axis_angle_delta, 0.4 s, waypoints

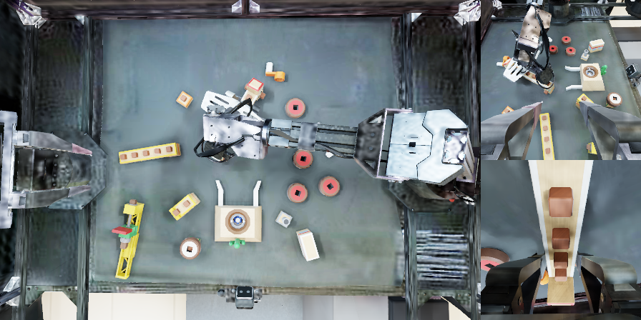R 168 3 52, 41 -25 -87, 50 87 -2, 31. L 0 251 306, -2 -78 -62, -100 2 0, 43. Camera -1 1 700, 4 2 -100, 1 -100 -2

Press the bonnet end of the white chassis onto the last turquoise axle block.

right position: -0.1 0.5 0.6; rotation: 0.95 -0.30 0.02 1.6; gripper: 0.0
left rotation: 0.84 -0.44 0.32 0.1; gripper: 4.4
